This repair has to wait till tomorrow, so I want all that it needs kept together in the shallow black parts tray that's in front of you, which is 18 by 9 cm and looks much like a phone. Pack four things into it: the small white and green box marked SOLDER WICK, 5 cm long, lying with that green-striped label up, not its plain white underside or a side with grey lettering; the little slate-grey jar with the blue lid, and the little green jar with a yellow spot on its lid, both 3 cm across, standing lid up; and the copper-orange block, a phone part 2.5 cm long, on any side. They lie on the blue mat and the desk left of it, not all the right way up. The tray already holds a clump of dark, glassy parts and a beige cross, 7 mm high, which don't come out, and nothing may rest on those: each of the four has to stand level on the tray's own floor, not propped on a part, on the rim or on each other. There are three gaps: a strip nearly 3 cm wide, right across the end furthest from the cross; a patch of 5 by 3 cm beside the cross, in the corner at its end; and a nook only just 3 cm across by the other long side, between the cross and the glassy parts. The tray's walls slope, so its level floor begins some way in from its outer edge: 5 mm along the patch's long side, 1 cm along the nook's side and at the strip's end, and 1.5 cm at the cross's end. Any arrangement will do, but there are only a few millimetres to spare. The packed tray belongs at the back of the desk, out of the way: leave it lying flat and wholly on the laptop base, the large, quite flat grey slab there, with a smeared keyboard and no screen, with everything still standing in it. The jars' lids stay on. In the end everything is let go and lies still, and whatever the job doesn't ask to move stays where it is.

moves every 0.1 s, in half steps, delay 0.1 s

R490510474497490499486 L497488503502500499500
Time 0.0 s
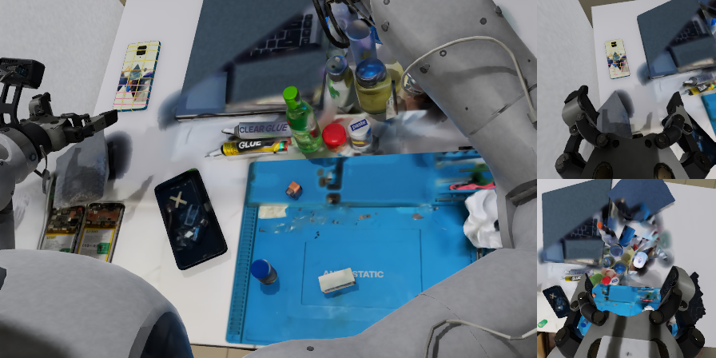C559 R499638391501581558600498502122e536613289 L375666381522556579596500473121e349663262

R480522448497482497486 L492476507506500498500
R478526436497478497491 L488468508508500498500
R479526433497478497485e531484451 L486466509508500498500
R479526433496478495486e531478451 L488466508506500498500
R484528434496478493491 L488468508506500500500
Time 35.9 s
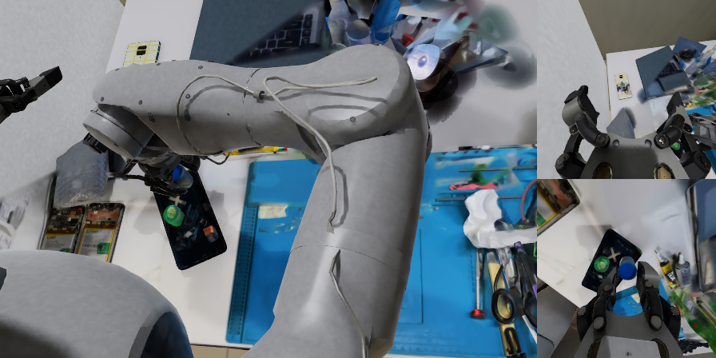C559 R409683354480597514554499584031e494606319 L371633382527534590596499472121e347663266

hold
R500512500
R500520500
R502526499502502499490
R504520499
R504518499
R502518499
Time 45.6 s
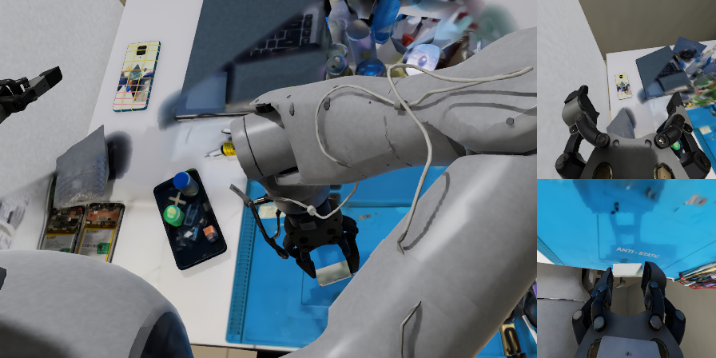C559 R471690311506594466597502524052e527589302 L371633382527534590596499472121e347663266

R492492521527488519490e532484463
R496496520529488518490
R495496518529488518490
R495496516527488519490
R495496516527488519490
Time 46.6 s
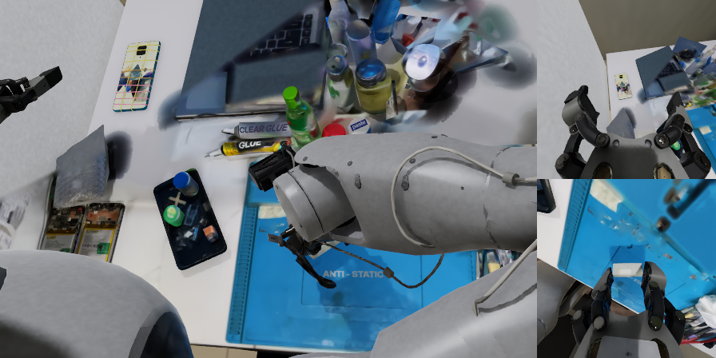C559 R467688322476596516584513552052e543590280 L371633382527534590596499472121e347663266

R499496511527490521490
R499496511527490519490
R499498509527490519490
R499498509527490519490
R502500506527490519490
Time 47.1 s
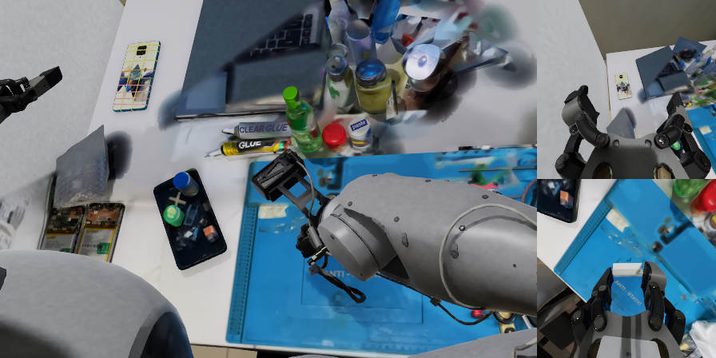C559 R466687326457583536575511566052e549595264 L371633382527534590596499472121e347663266

R504498507527490519490
R504500507527490519490
R504500507527490519490
R504502505526490517490
R504502507526490517490
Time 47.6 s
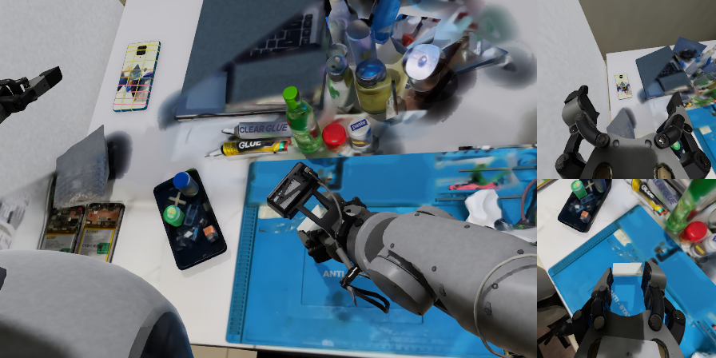C559 R465685329439562549565504576052e550599254 L371633382527534590596499472121e347663266

R504506505524490516490
R503512503521490514490
R500522500514492510490
R502530499508494506490
R499522498505496503490
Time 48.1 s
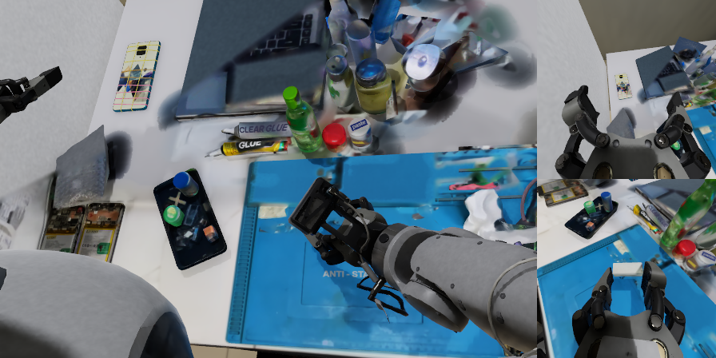C559 R466686330428543555559497581052e550601259 L371633382527534590596499472121e347663266

R499516498e497510511
R498514501e498510507
R499514504
R499512504
R499512504
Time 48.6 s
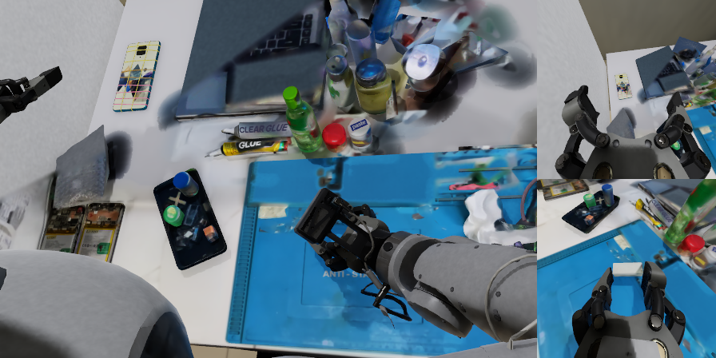C559 R466690329427542554558496581052e549603263 L371633382527534590596499472121e347663266

R499508504
R499504504502500499516
R499500504503500501516
R499498504503500501513
R499498504
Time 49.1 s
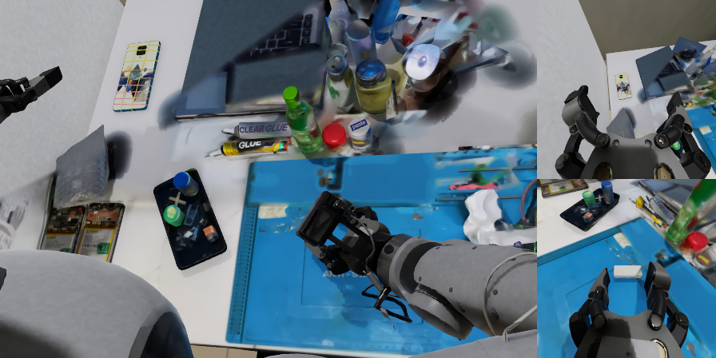C559 R466692329427541555558496581065e548603265 L371633382527534590596499472121e347663266

R499498504
R499498504
hold
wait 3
R506476498
R511452495
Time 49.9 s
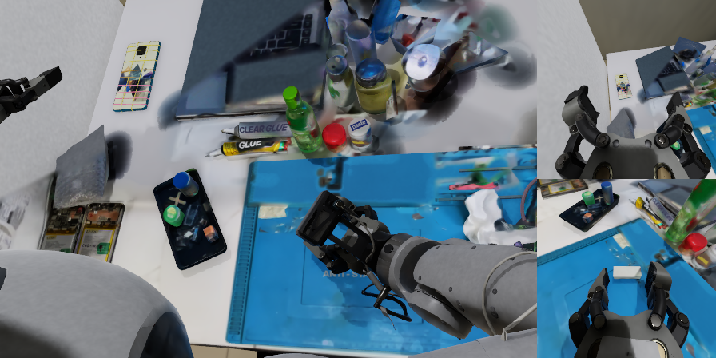C559 R465691330427541555558495581066e549603264 L371633382527534590596499472121e347663266

R511448495496502495500
R510458497493502492500
R501474502487502485505
R496492508482504476505
R488494510482502474507
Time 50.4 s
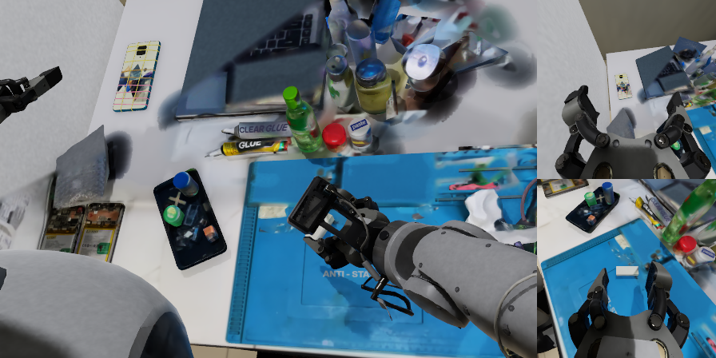C559 R467684329432553551558497581069e550600252 L371633382527534590596499472121e347663266

R484498509481500472505
R483500507480498470506
R481500506479498471500
R485500507479498473506
R485498507481496472500
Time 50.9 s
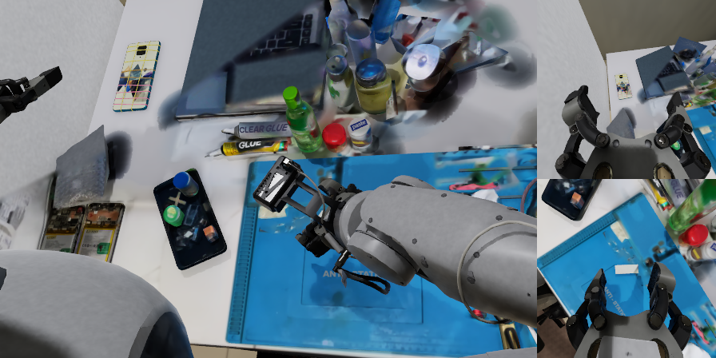C559 R465686330450577539560498580078e549596263 L371633382527534590596499472121e347663266

R489500505480498470500
R487498504478498469500
R491498505478496469500
R492496507480496470500e456482581
R495498506480498470500e453486573
